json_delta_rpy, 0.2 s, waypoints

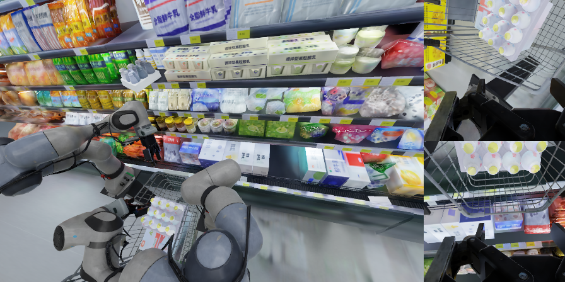R -143 -18 -285, 56 6 -83, -3 100 6, 88. L 64 4 -255, -49 -30 -82, 74 36 -57, 88. Camera -230 -561 442, 55 34 -76, 33 -93 -18

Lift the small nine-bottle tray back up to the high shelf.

{"right": {"position": {"x": 61.5, "y": -11.6, "z": 46.9}, "rotation": {"roll": -1.9, "pitch": -0.7, "yaw": 2.6}}, "left": {"position": {"x": 37.5, "y": 34.9, "z": 46.0}, "rotation": {"roll": -1.5, "pitch": -0.6, "yaw": 1.1}}}
